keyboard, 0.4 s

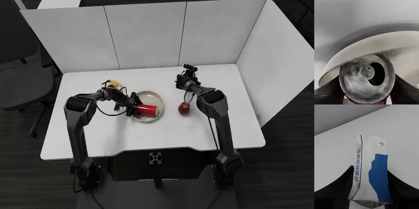R 189 889 731, 38 66 65, 87 -2 -49, 36. L -125 922 540, 60 80 2, 16 -14 98, 57. Camera 953, -2 85 53, 100 3 0

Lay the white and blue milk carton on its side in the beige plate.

R> r32 x5 L> x5
